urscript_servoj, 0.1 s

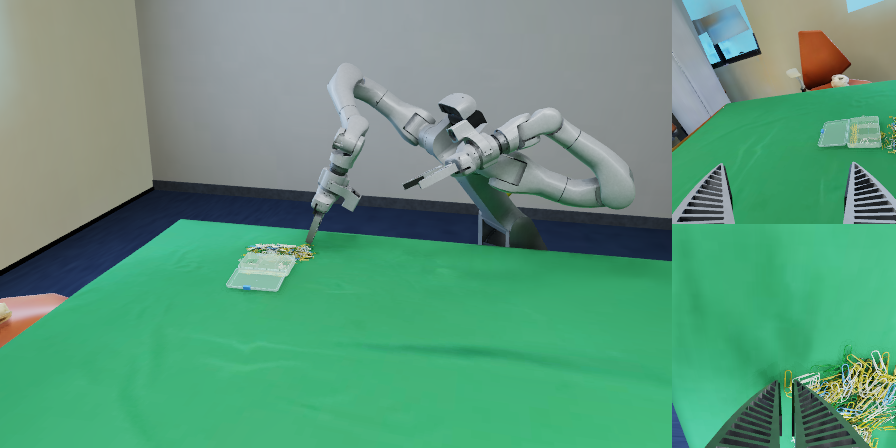R joints 81 -28 -123 -130 15 -32 69, 455 -92 26, 32 -19 -93, 52 86 0, 12. L joints 119 33 -156 -164 -153 60 17, 289 282 289, 93 -1 -36, -13 -94 -31, 119. Camera 1015 1689 754, -32 -88 -34, -94 34 0
servoj([1.4154, -0.4844, -2.1463, -2.2608, 0.2577, -0.5635, 1.1992]) # right
rq_move(230) # right
servoj([2.0808, 0.5800, -2.7158, -2.8593, -2.6628, 1.0419, 0.2939]) # left
rq_move(2) # left

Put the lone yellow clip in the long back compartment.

servoj([1.4614, -0.4468, -2.1942, -2.2644, 0.3118, -0.5565, 1.1289]) # right
rq_move(229) # right
